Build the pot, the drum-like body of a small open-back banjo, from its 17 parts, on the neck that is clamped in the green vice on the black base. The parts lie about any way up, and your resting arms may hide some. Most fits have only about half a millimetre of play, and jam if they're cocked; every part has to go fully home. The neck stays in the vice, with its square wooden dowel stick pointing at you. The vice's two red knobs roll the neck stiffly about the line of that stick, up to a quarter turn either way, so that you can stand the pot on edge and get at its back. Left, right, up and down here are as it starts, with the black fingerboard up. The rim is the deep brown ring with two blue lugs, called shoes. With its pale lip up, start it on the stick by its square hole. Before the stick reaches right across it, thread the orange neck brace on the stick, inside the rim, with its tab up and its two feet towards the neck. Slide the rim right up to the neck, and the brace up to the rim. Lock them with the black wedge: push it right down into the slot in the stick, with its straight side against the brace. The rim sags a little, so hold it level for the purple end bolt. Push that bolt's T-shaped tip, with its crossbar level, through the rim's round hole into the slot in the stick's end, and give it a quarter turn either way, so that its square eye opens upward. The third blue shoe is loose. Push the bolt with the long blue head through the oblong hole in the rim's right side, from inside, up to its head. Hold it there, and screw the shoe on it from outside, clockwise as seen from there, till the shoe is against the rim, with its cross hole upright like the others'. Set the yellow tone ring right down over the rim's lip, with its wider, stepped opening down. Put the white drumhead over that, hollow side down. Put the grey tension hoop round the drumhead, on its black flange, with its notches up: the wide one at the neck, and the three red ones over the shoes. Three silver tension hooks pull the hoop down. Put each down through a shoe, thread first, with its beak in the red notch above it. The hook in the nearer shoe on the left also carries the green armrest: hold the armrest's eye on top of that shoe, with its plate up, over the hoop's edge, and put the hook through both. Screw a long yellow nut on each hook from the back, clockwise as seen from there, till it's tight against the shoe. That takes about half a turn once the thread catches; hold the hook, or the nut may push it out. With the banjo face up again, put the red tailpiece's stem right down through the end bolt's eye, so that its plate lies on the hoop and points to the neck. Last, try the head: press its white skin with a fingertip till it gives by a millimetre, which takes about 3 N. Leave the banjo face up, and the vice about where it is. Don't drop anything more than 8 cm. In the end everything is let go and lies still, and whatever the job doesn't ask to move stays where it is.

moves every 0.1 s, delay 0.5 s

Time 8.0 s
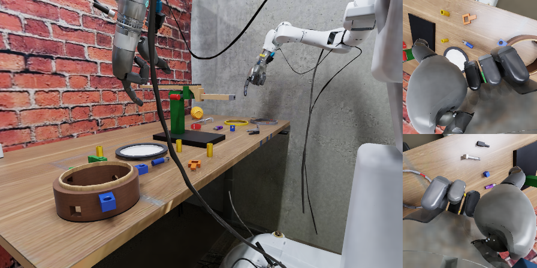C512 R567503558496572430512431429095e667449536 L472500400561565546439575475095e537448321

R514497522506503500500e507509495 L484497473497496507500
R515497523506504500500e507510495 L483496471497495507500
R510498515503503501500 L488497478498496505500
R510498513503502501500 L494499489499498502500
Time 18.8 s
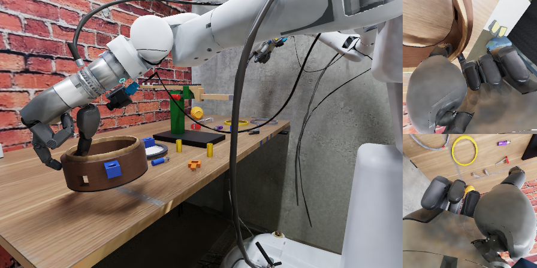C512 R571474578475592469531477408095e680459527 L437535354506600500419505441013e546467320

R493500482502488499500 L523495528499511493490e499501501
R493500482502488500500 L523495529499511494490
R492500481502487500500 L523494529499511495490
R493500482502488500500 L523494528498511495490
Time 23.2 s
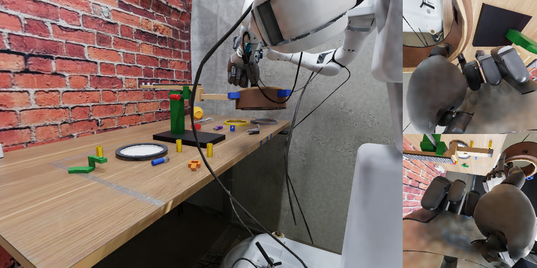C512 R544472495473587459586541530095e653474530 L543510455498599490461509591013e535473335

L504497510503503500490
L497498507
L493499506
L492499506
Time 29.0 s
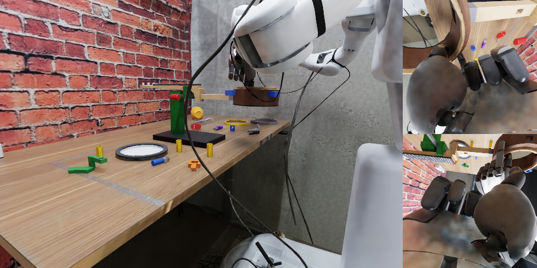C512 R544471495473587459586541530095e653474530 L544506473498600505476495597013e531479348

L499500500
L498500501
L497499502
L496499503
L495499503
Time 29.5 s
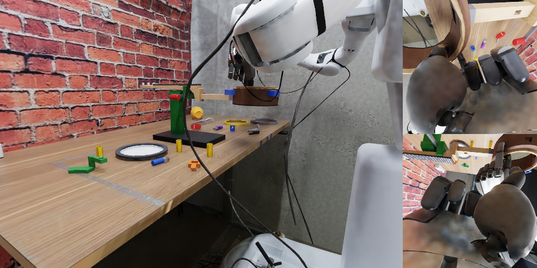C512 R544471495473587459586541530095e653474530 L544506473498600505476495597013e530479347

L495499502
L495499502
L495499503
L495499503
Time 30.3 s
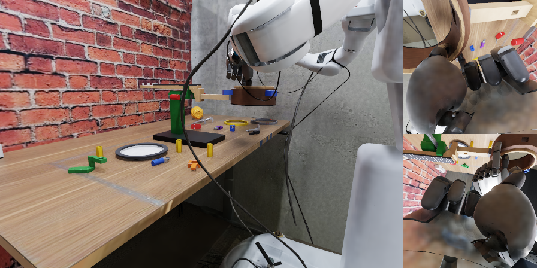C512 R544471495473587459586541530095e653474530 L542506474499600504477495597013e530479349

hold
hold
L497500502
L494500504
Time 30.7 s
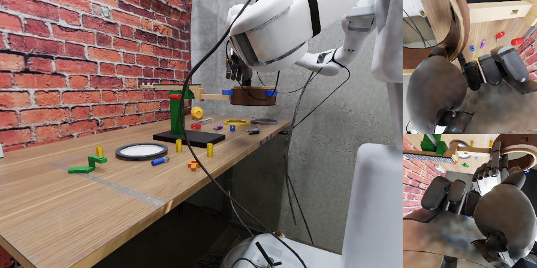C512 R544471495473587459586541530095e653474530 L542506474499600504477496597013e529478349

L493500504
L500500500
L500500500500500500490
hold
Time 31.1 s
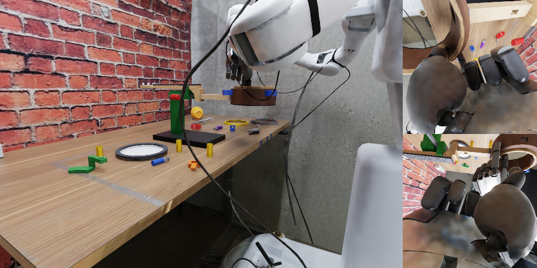C512 R544471495473587459586541530095e653474530 L542506474499600504478496597013e529478349

hold
hold
L499500500500500500525
L499500500500500500525
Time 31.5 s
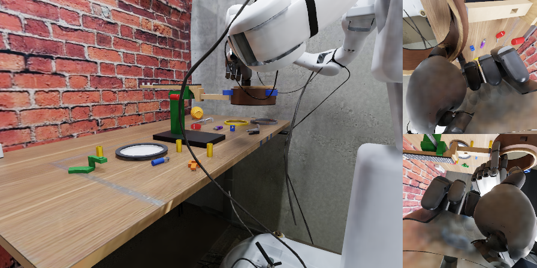C512 R544471495473587459586541530095e653474530 L541506475499600504478496597013e529478350

L499500500500500500518
hold
hold
hold
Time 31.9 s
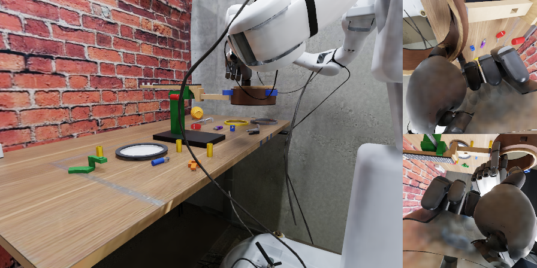C512 R544471495473587459586541530095e653474530 L541506475499600504479496598014e529478350

hold
hold
hold
hold
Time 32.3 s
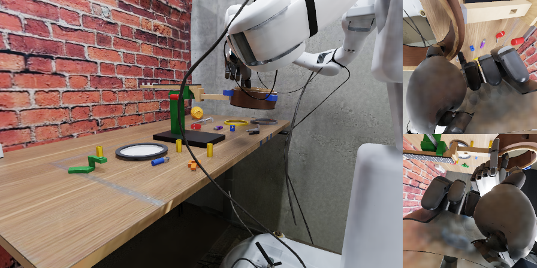C512 R544471495473587459586541530095e653474530 L541506475499600504478496598032e529478350

hold
L499501499501494501500
L498501498501489503500
L500503496501487503500
L501502496502487502500
L502503495501487500500
L501503495501487500500
L500502495501488499500
L500502495501489498500
L500502496501492498500
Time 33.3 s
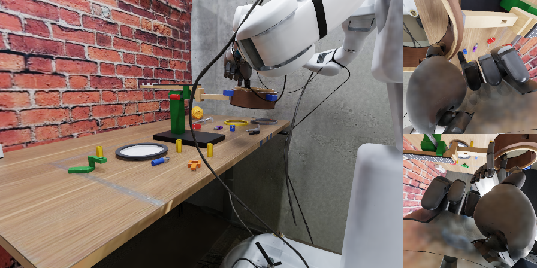C512 R544471495473587459586541530095e653474530 L539505474494600506464492593032e532481348

L500502496500492498500
L498502495500490499500
L500501497501491499500
L503503498500496498500
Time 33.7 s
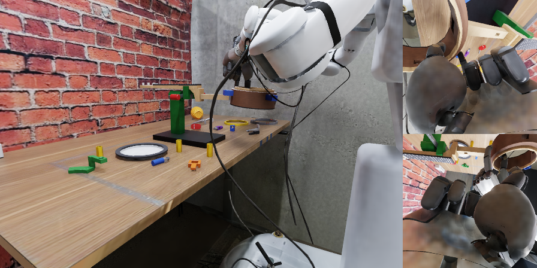C512 R544471495473587459586541530095e653474530 L537506473492599506447490585032e537485347

L503503499
L502502499
L501501500
hold
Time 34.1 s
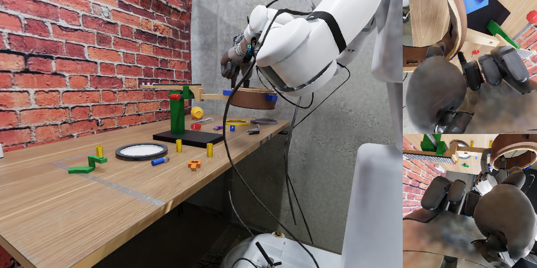C512 R544471495473587459586541530095e653474530 L535505471491599506437490577032e540489348

L501501500500500500466
L500501499500500500466
L500501499500500500490
L500501500500500500490
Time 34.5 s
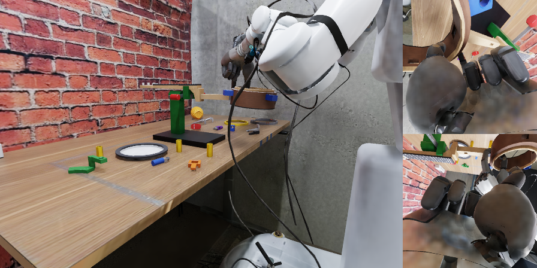C512 R544471495473587459586541530095e653474530 L536506471492600506435491576032e541490349

L500501500500500500490
hold
hold
hold
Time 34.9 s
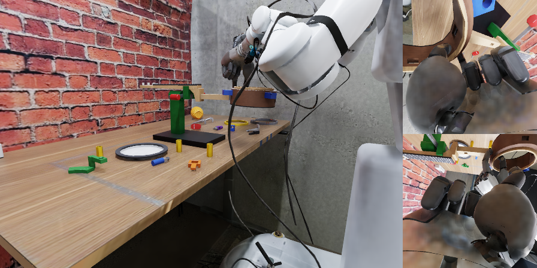C512 R544471495473587459586541530095e653474530 L536506471492600506435491576013e541490349

hold
L500501499500501499490
L500500499499502498490
L500500499499502497490
L500500499499502497490
L499500499499502498490
L499501499499502498490
hold
Le495495499
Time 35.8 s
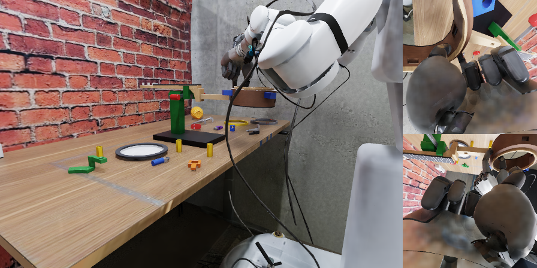C512 R544471495473587459586541530095e653474530 L536506471494600506436492577013e540489348

L497501501e494495501
L496501502
L495501502
L495501502
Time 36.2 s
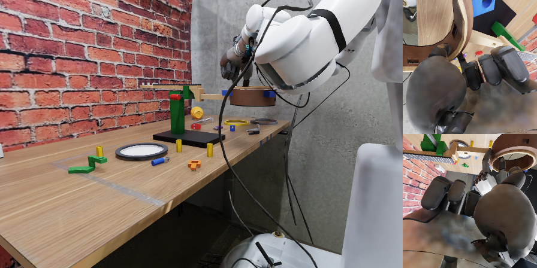C512 R544471495473587459586541530095e653474530 L536506471498600505438494579013e539487348

L494501503
L493501503
L493501503
L494501503
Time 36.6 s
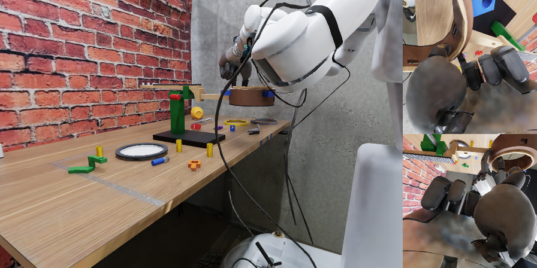C512 R544471495473587459586541530095e653474530 L535506471498600505439495579013e537486348

L494501503
L494501503
L494501503
L494501503
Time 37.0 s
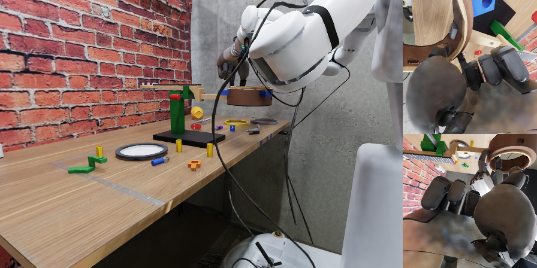C512 R544471495473587459586541530095e653474530 L533506473498600505439495579013e537486349

L494501503
L494501503
L494501503
L494501503
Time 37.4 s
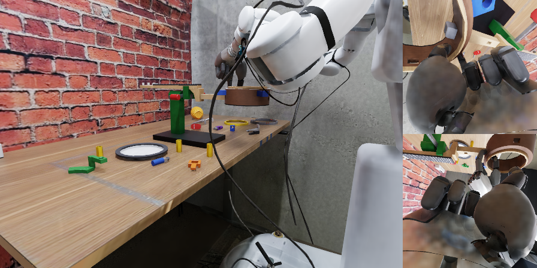C512 R544471495473587459586541530095e653474530 L531506474498600505439495579013e536486350

L494501503
L494501503
L496501502
L498501501
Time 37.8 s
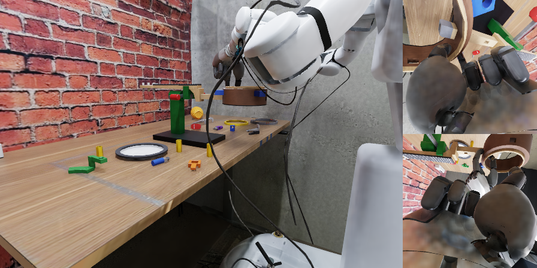C512 R544471495473587459586541530095e653474530 L529506475498600505439495579013e535486351

hold
hold
hold
hold
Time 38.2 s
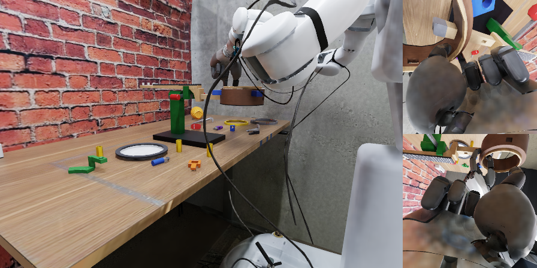C512 R544471495473587459586541530095e653474530 L527506476498600505439495579013e534485352

L500501499499500500521
L500501499499500500521
L500500500500500500514
hold
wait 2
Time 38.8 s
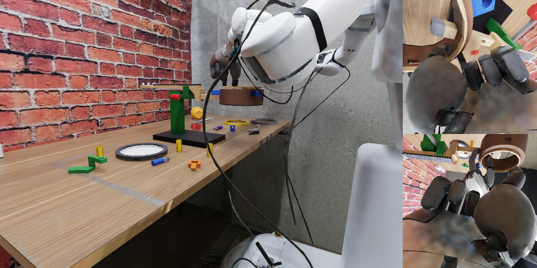C512 R544471495473587459586541530095e653474530 L527506477498600505438495579014e534485352

hold
hold
hold
hold
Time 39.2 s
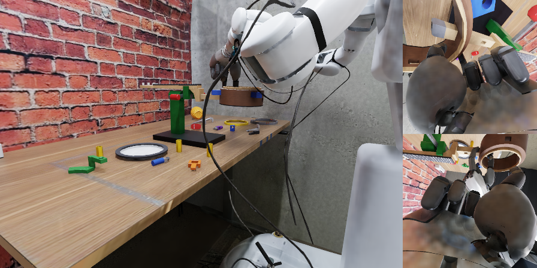C512 R544471495473587459586541530095e653474530 L527506476498600504438495579028e534485353

hold
L501485499
L501470498
L499460500
L488467492501496502500
L479476484501492503500e490483489
L475482479501490504500e491481483
L475489477501489504527
L474496475500488504527
L476502474500488503514
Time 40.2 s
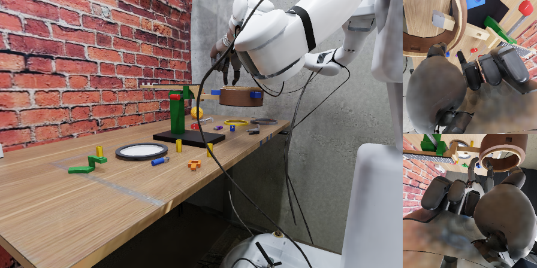C512 R544471495473587459586541530095e653474530 L527496475498600504438496578028e531483354

R495497496505498501460 L478508474499489503500e504486476
R489493493509495502460 L479513473499489503500e504485476
R487490491511494503464 L480515473498489503500
R486489491511495503483 L485521474497489501500
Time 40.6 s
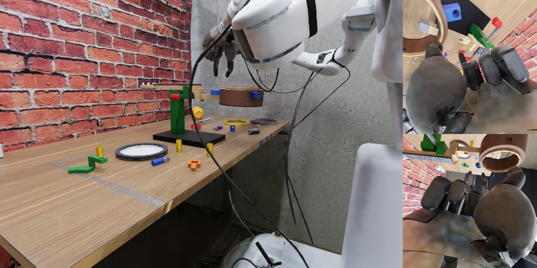C512 R544471495473587459586541530095e653474531 L517490467492600505428491569046e529477349

R487490491511495502493 L487525474497490501500
R487490490511494502500 L490528474497490500500
R487490491511495503500 L491529474496490500500
R487489491511495503500 L493531474496491499500
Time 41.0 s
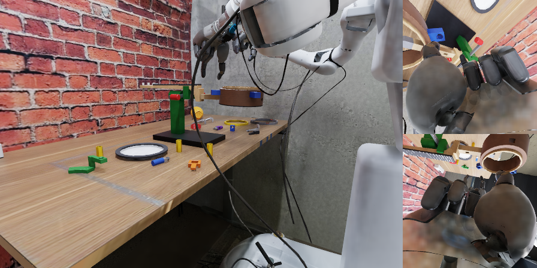C512 R541470493473590465584540536047e649473532 L507492457487599503418487556053e531473340

R487489491512495502500 L494532474496491499500e508499490
R487489490512496502500e479479509 L494532474496491500500
R487489490512496503500e482477509 L496533475495491499500
R488490492512496503500 L497534474495491498500
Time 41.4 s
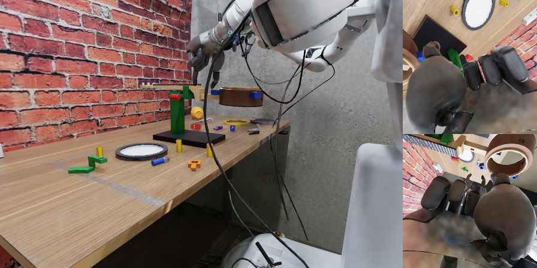C512 R536467490472593477580536547033e639469535 L502500447484599498411486544053e535472334

R488490492512496503500 L498533475495491498500
R488489491512496503500 L499533475495491499500
R488489490512497502500e483474505 L500533476495492498500
R488489490512497502500e485471506 L501534476495491496500
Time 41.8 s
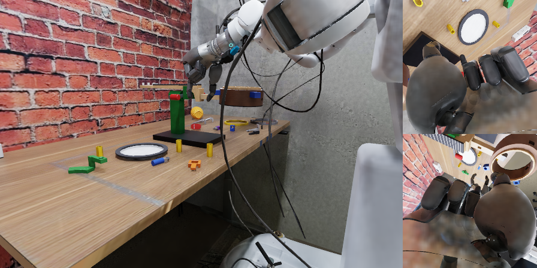C512 R531463487470595490576530557033e630464537 L498511438484598492406488532053e538473331

R489490492513497503500 L500533475494490495500
R490491493512497503500 L501531478495491495500
R494494494507498502500 L501519487497495497500
R493494494507499502500e495478503 L501517490498497498500
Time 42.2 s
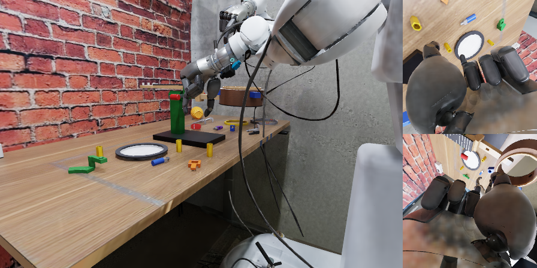C512 R526460484467594504573523565033e622457538 L496522428486598484403490521053e542476330

R492494495508499502500e495474504 L501518491499498498500e511508499
R493492495509498502500 L502521491498498498500e513509498
R494494496507499502500 L502517492498498498500
R496497497505499501500 L500511494
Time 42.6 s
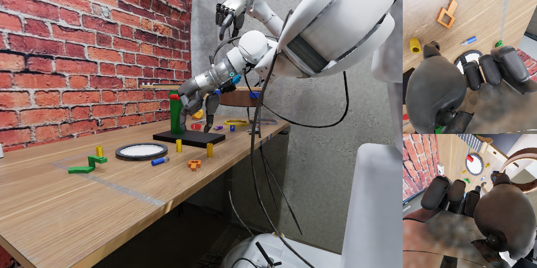C512 R522456481463592517570515570033e615448539 L496533420494597477401496510053e545480331

R496497497505499501500e497482501 L500506497
R495496497506499501500e497478502 L500502498
R495495498507499502500
R495495497507499502500 Le505505501
